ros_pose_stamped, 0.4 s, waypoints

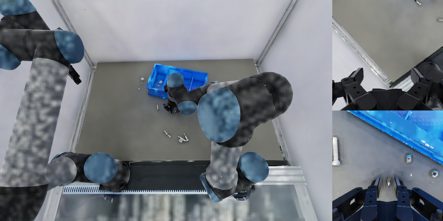R 366 -5 24, 0 0 -100, 23 -97 0, 26. L 314 409 415, 1 -2 -100, -64 -77 1, 85. Camera -150 12 967, 48 3 -88, 0 -100 -4
right_pose: {position: {x: 0.3661, y: -0.0050, z: 0.0241}, orientation: {x: 0.993, y: 0.114, z: -0.001, w: 0.001}}
right_gripper: {position: 0.0260}
left_pose: {position: {x: 0.3136, y: 0.4093, z: 0.4151}, orientation: {x: 0.940, y: -0.340, z: 0.005, w: 0.006}}
left_gripper: {position: 0.0849}

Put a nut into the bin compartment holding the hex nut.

right_pose: {position: {x: 0.3671, y: -0.0067, z: 0.0228}, orientation: {x: 0.994, y: 0.111, z: -0.002, w: 0.001}}
right_gripper: {position: 0.0002}
left_pose: {position: {x: 0.3136, y: 0.4092, z: 0.4154}, orientation: {x: 0.940, y: -0.340, z: 0.005, w: 0.006}}
